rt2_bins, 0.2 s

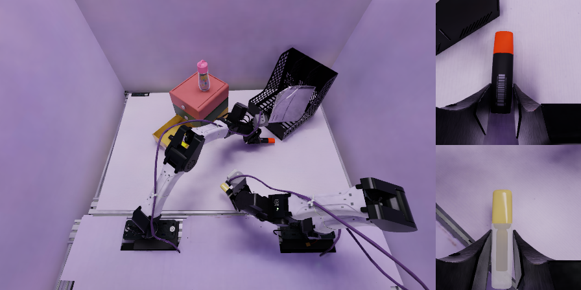R 122 -16 79, 62 57 -54, 67 -74 0, 25. L 410 -162 32, 0 -88 -48, -100 -4 7, 26. Camera -127 20 854, 52 2 -85, 0 -100 -2

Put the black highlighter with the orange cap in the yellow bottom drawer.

0 128 128 128 128 128 128 255 130 129 134 126 125 127 255
